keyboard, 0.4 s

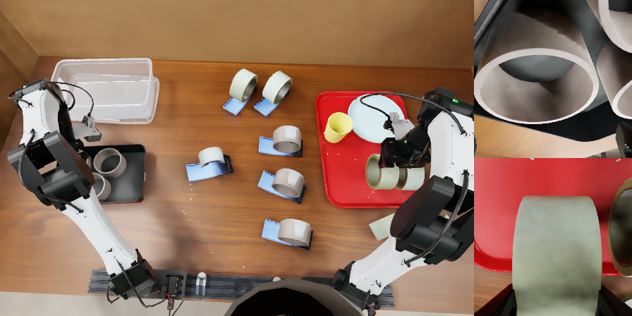R 408 762 304, -3 100 -4, 100 3 1, 48. L -497 823 348, -23 92 -31, 72 -5 -69, 92. Camera 908, 0 92 39, 100 0 0

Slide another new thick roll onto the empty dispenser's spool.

R> a99 r48 s13 i6 q23 j5 x44 L> d53 r40 s10 i11 e6 l12
